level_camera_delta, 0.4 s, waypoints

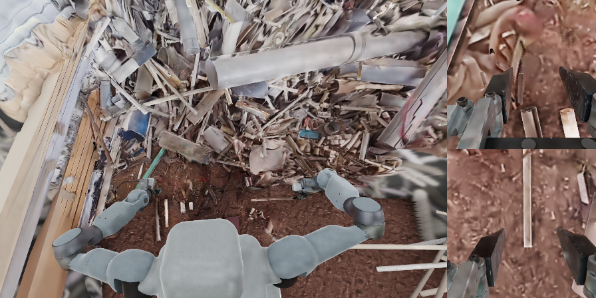R 386 1407 338, -34 94 -2, -5 0 100, 50. L -428 1439 382, 2 91 42, 100 0 -5, 44. Camera 1522, -1 91 41, 100 1 0

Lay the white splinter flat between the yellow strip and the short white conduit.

R500500500500500500501 L354500570511511502501
